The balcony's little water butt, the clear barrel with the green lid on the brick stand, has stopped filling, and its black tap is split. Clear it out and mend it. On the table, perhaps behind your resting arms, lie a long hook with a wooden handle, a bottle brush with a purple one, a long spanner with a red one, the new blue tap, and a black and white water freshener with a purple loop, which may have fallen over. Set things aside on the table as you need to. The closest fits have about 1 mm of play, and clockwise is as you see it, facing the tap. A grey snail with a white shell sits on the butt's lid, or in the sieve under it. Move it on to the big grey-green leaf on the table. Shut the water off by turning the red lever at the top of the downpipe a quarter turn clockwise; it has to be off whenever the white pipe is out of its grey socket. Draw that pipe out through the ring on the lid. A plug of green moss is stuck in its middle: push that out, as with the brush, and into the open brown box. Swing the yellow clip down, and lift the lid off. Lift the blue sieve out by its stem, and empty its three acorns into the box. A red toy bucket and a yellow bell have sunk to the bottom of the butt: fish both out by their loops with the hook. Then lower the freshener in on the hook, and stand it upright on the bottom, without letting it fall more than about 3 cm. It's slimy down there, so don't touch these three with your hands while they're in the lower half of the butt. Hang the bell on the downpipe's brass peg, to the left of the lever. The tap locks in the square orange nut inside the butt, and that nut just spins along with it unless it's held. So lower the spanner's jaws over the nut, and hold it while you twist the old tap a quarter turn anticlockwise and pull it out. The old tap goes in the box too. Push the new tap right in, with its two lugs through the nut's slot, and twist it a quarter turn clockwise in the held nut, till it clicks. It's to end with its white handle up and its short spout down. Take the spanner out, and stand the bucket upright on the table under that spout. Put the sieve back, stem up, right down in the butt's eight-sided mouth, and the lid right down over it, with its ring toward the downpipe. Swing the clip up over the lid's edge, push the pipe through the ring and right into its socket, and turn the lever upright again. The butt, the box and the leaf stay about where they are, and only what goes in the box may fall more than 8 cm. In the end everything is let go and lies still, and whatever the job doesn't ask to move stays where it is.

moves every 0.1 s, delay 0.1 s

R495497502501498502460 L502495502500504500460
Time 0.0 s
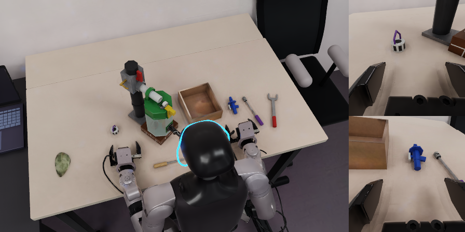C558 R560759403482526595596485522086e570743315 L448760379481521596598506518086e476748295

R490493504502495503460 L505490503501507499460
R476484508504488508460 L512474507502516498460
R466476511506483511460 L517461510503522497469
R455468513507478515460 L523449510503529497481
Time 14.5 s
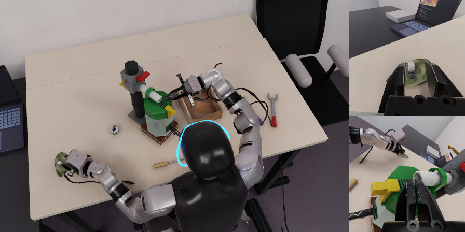C558 R487711395410527465456452576000e557710375 L394754359410526535537501593027e467747311

R498512495
R509508491
R515505488
R518504483
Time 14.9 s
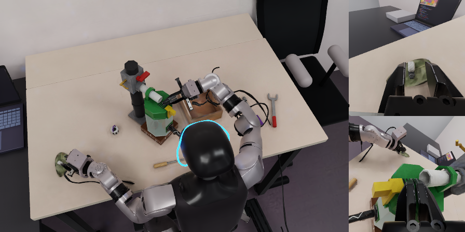C558 R488714393410527467457452576000e559712374 L394754359410526535537501593027e467747311

R517503480
R517504480
R517505481
R516510483
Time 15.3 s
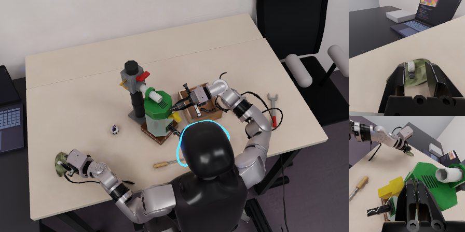C558 R494716388410528466456452576000e567714371 L394754359410526535537501593027e467747311

R515513485
R512516488
R510519490
R515508497
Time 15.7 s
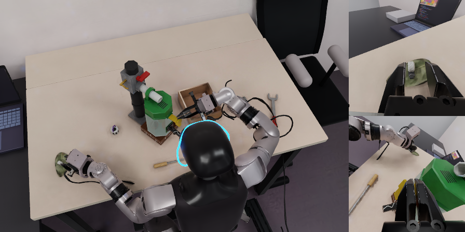C558 R499721383410527465456453576000e574716367 L394754359410526535537501593027e467747311

R520497503
R522494508503502496534 L503498504499504501512
R521499512505504492534 L506496508497508502512
R524513519513507482524 L514489520493518506506
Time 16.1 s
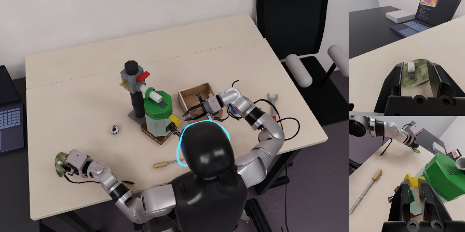C558 R506721384411531467455451575019e577714365 L394754359410525536538502592035e466747310

R526524525520509473505 L521485530490526509500
R532533530526510467500 L531480538486535512500
R536537530529508465500 L537478541484539514500
R541537532532504466500 L543477541483540515500
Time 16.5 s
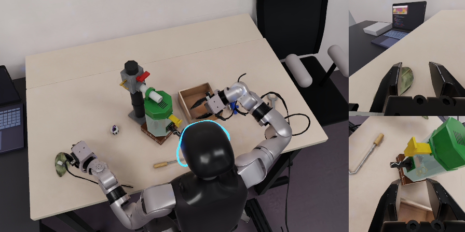C558 R515728393424563487446448566033e580708364 L401747369424522561565518574038e461744306

R544535531534500466500 L546479538482540515500
R548532529534493467500 L548479533482539516500
R550530528534488467500 L548478529482538517500
R554529524531481469500 L550476525483536518500
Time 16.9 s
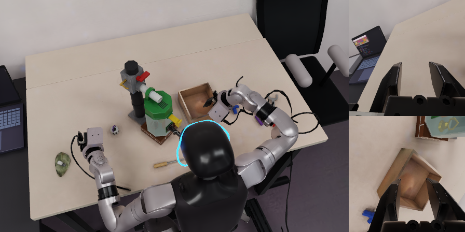C558 R529738403453586519424450542033e583703361 L417738383458526587585545527038e451735303

R559528521528477469500 L549476521483535519500
R564526514520473471500 L550476515484534520500
R567524509514472472500 L550475512485534521500
R568522502506474476500 L551475506487534522500
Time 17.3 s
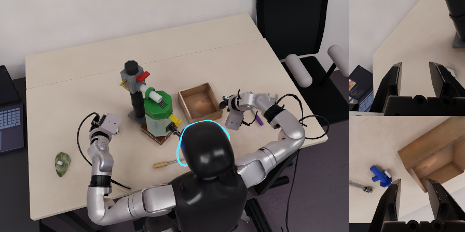C558 R548746411474588539404471501033e587701358 L436727391492539592573565479038e443722307

R569522497500476478500 L550474502488533523500
R567519492495481482500 L550475497490532525500
R567516488493485484500 L549475495492532527500
R559511488493489487500 L546478493494531530500
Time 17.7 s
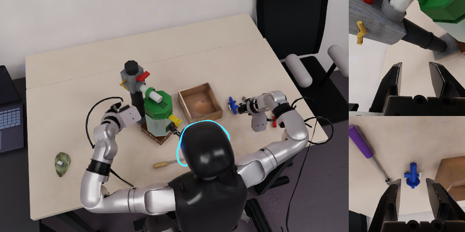C558 R568752411482592535405492471033e588698356 L456716393518552584534577445038e440710313

R551509487493491489500 L544478493496529531500
R538507490495494492500 L539482495498525529500
R530505492496497494500 L535486498499522527500
R520503494498498496500 L525490500500516522500
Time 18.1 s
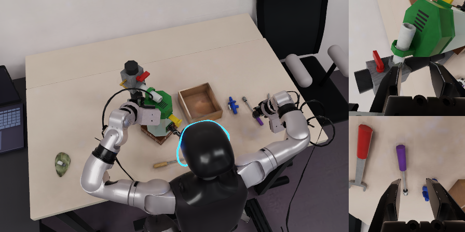C558 R581754408486595527409498460033e588697355 L473707390527563573482578439038e441702323

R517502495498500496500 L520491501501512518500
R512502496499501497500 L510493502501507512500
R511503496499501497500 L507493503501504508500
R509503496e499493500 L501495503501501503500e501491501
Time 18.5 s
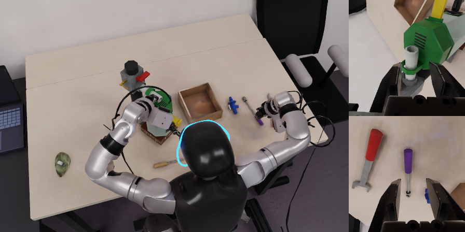C558 R583754407487596526409499458033e588697355 L482705389525569568456571445038e444699329

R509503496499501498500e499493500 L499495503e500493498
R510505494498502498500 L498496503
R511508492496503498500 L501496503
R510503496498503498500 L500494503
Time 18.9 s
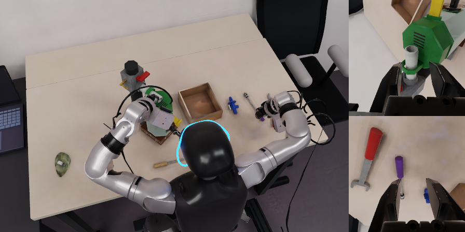C558 R583754407487596526410500456033e588695355 L481705389522570568453569445038e444697329

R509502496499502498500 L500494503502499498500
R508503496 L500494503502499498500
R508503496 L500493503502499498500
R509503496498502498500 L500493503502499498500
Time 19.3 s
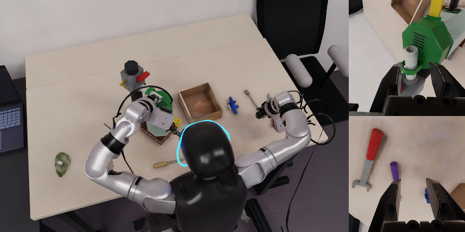C558 R583754407487596526410500457033e588695355 L481705389522570568453569445038e444697329

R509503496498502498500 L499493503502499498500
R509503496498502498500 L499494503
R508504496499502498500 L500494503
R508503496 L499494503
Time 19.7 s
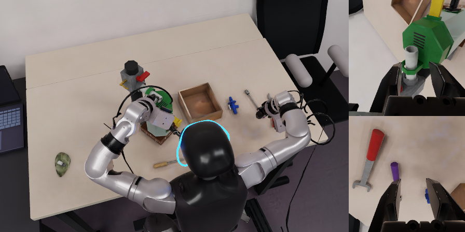C558 R584754407487596526410500457033e588695355 L481705389522570568453569445038e444697329

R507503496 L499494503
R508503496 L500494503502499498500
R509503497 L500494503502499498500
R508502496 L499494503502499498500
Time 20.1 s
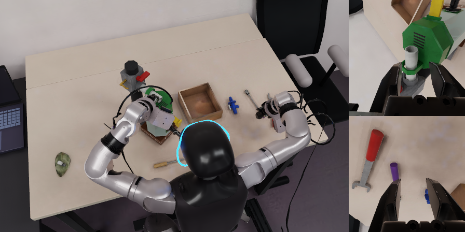C558 R583755407487596526410500457033e588695355 L481705389522570568453569445038e444697329

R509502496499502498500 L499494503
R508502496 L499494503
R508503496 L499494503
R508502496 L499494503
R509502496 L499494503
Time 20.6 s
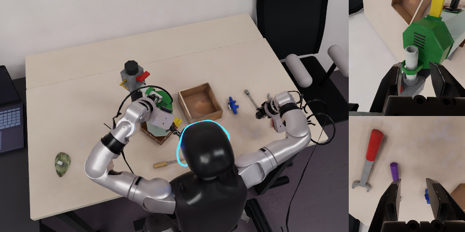C558 R583755407487596526410500457033e588695355 L481705390522570568453569445038e444697329

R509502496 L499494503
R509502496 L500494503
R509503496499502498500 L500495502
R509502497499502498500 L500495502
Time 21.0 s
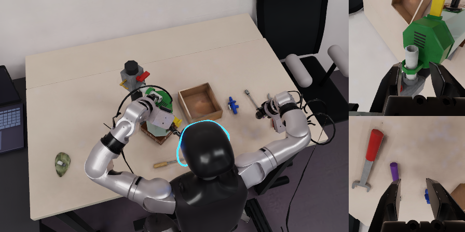C558 R583755407487596526410500457033e588695355 L481705390522570568453569445038e444697330

R509502497 L500494502
R509502497 L500494502
R512503496498503497500 L501496507503499498500
R516505494498504497500 L502497511503499497500
R514505496500506499500 L503504516503498496500
R510505499502507502500 L502511519502498497500
R511503508509508506500 L502511518502498498500
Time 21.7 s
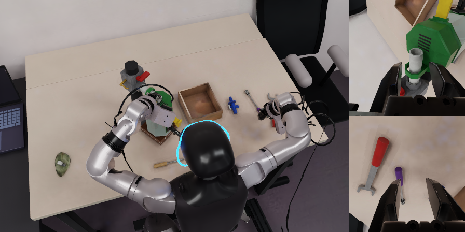C558 R586756406489596526408500461033e588695355 L483707393525568569455571446038e445698331

R514503516515508509500 L501508516
R516501517517503506500 L501505513
R514498517516498502500 L500504511
R510497511511496499500 L499500507e501497502
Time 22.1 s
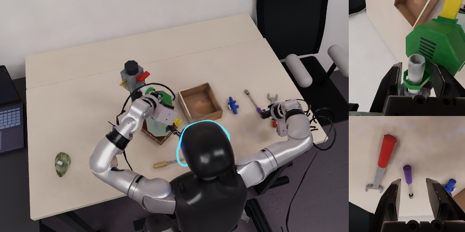C558 R589758411483590540406498466033e590697353 L484711397525568569456572446038e446700334

R510498506507497498500 L499498505e501496500
R508500501502499498500 L499497503501499500461
R508502498 L500496502501499499461
R507503497 L500495502501499499476
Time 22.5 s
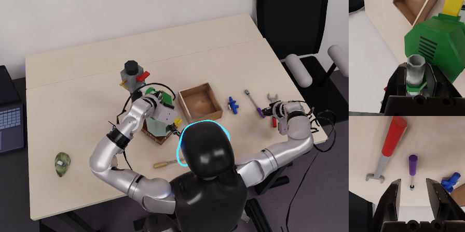C558 R590756414481586547408500462033e590697352 L484712398524568570455571446025e446700334

R506502497 L500495502501499498476
R507502497 L500495502501500499476
R507502497 L504494499
R507502497 L507494496
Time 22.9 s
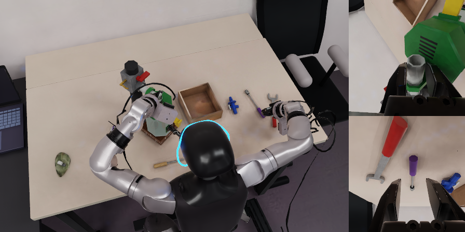C558 R590756414481586547408500462033e590697352 L484712398523568570455571446025e446699334

R506502497 L511494493
R506502497 L514494491
R505502497 L518494488
R505502497 L521495485
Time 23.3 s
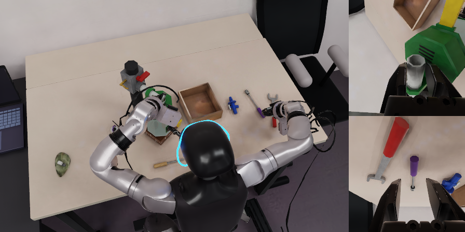C558 R591757414481586547408501462033e590697352 L488712395524568570455571446025e447699334

R505502497 L522496483
R505502497 L523497482
R505502497 L521495484
R504501499e498495502 L519493485501498500490
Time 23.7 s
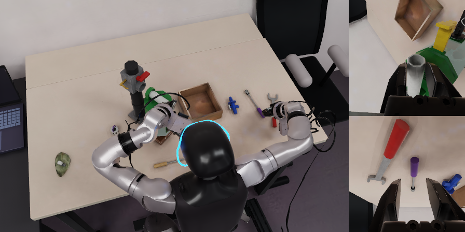C558 R591757413482587547407501462033e590697352 L496712388525568569455571446025e448698337

R503500499e498495502 L513492490e508484507
R503500499 L508492494e506484503
R504504495 L503497498
L502498500
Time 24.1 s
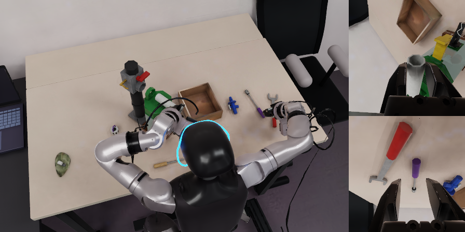C558 R592757413483587546407502462033e589696353 L501710384523568570454571446025e451693339

L501497502
L501496502
L501496503
L501496503
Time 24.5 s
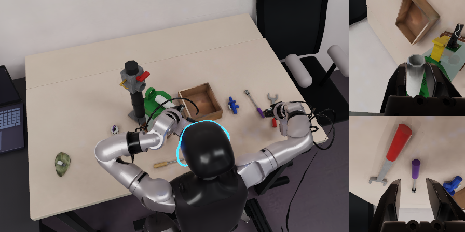C558 R592757413482587546407501462033e589696353 L501710384523569569455570445025e451693339

L501496503
L501496503
L501496503
L501496503
L501496503
L500496502
L500496502
L500497501
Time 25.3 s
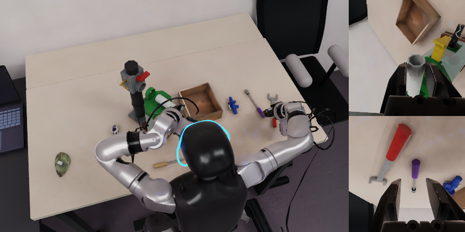C558 R592757413482587546407501462033e589696353 L501710384523568569455571445025e451693339

L500497501
L501497501
L501497501
L500497501
L500498501
L500498501
L500498501
L500498501
hold
L500498501
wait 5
R495504505501499501500 L505500503501502499490
R490508509502498502500 L510500506502504499490
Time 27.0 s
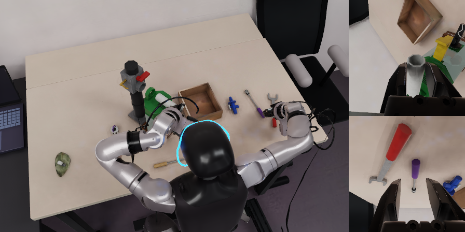C558 R591757413482587546407501462033e589697353 L501709384524567570456572446025e452693340

R491514512 L524500517504507495490
R494517513 L534501526505508491490
R498517511 L542512534498504483490
R501514509 L542520538491499477490
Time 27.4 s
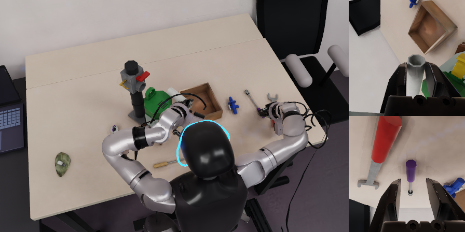C558 R588762417479586547408499461033e588701356 L512709391536562570458578453025e456697345

R501511506 L540529538486493474490
R501509505 L536533537484490473490
R501505503 L531531532485488475490
R501503502 L527527528487488477490
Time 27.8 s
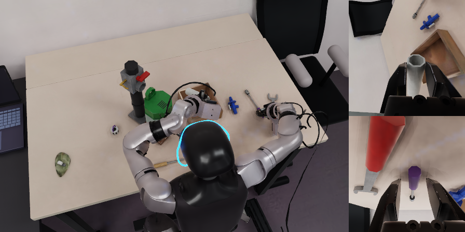C558 R588766419480586548408500461033e586705359 L527720404550558564487578439025e469708353

R500502500500500500466 L522521522491490482490
R499502500500500500466 L518518517493491485490
R499501500500500500481 L513511510496494490490
R499501499500500500487 L510506505498497493490
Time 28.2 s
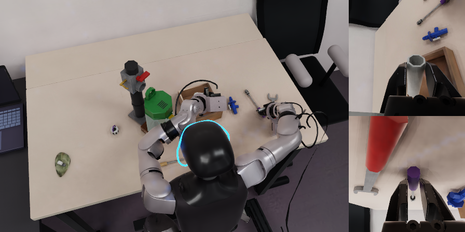C558 R588766420480585548408500461014e585705359 L535728412553554565512571431025e478715354

R500501499499500500487 L507502501499500496490
R499501499499500500487 L506500498499501497490
R500494499 L505498496
R499487499 L505498495
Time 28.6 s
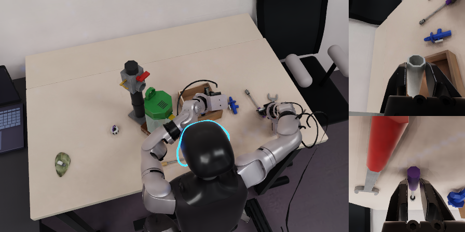C558 R588766420480586548408500462014e585705359 L536730414553553566517570431025e481717354

R498482502501502502490 L505498495
R496481504502504503490 L506498495500503499490
R490487515507515510490 L506498495500503499490
R485492525510524516490 L504498497
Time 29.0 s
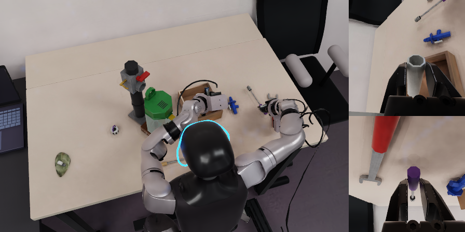C558 R588760421481584551406500466013e586702358 L536730414553553566517570430025e481717354

R482495530512533523490e497507504 L504499497
R481492532512536526490 L504499497
R483491526509538530490 L503499497
R483490522507537533490 L503499497
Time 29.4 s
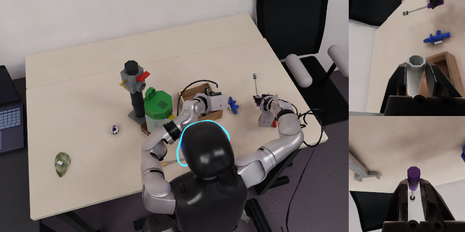C558 R583758430486572568402478503013e586703359 L536730413554553566517570430025e481717354

R483485517504535536490 L503499497
R483483514502533538490 L503499497
R483482510500530541490 L503499497
R482481506498528542490 L503499498
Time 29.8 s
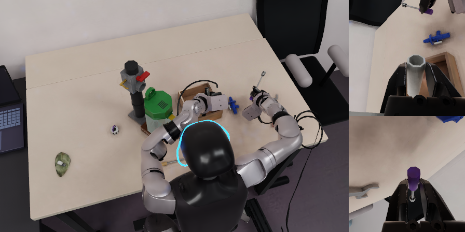C558 R579754435489565575428442539013e586706358 L536729413554553566517570430025e481717354

R482479502496524544490 L502500499
R480477500495521546490
R482473497494517548490
R481471494494514548490
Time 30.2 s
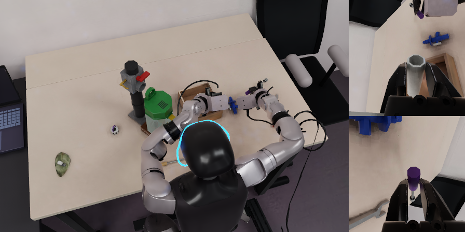C558 R574749435481563576480422559013e587706356 L537729413555553565517569430025e481717354

R479467489493508550490
R476464486493504551490
R476459482494499551490
R477454479496496551490e509502483
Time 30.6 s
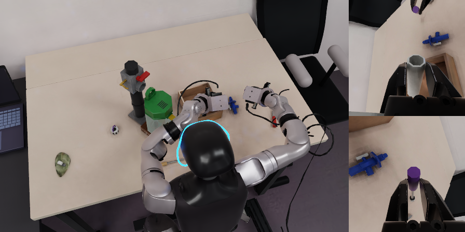C558 R570741430456555572530434569013e590704352 L537729413555553565517569430025e481717354

R479448472499491551490e510504480
R481440468503488551490
R483435462507485549490
R487434457510484546490
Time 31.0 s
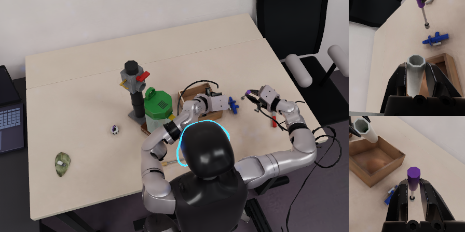C558 R565729418427527563554466577013e594705344 L537730413555553565516569430025e481717354

R492438454512484541490
R495441454513485537490
R498450459512487529490
R500457464511489523490
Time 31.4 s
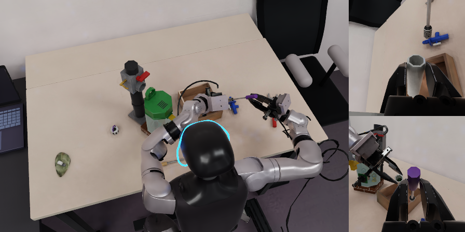C558 R563713401414485549551486585013e596706336 L537729413555553565516569430025e481717354

R498473477509493515490e501517484
R495485487507496510490e499520490
R491497496504498504490
R491503501
